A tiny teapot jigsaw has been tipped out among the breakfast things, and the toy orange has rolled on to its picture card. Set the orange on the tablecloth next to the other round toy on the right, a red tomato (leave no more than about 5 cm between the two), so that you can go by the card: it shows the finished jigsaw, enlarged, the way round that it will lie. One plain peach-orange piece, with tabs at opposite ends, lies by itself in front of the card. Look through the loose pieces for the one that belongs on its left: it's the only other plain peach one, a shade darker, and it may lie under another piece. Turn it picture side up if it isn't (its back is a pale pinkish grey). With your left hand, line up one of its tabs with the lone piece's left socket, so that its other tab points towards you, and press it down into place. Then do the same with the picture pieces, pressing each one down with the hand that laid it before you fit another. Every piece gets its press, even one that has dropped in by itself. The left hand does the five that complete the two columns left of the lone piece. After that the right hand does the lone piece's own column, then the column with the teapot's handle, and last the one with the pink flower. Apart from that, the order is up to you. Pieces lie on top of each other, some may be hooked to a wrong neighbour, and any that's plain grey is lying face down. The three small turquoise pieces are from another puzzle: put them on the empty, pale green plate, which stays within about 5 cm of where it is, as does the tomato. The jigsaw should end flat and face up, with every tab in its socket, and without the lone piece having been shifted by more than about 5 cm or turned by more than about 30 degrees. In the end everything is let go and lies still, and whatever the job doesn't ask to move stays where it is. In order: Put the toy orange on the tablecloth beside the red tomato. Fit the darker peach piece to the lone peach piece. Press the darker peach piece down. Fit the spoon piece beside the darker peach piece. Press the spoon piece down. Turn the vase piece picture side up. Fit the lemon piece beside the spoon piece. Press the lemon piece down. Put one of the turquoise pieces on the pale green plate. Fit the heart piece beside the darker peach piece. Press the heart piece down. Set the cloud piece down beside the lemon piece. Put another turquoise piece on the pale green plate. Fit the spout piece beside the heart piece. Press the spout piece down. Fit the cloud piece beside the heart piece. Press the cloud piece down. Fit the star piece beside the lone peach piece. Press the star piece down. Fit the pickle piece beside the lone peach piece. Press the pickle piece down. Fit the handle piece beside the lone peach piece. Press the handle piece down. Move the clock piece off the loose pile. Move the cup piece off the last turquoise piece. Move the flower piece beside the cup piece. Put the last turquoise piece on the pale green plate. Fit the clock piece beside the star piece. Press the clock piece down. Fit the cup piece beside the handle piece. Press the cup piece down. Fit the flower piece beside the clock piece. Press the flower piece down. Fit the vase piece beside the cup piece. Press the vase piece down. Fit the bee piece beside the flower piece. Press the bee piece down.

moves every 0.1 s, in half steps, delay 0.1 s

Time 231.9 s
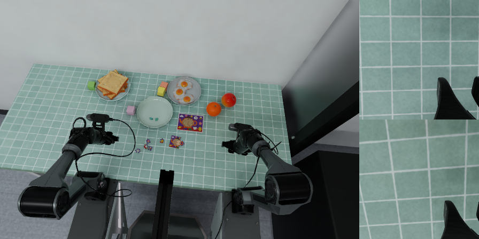C563 R567741334502599511599500483029 L424732346504594534599500490029

R527504507
R523504508504500498500
R521504508
R519504508504502498500
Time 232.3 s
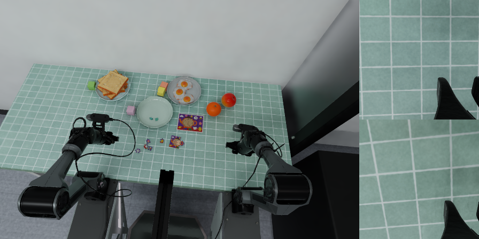C563 R571741333502599511598500482029 L424732346504594534599500490029

R519506508
R515506509
R511504509
R505504508
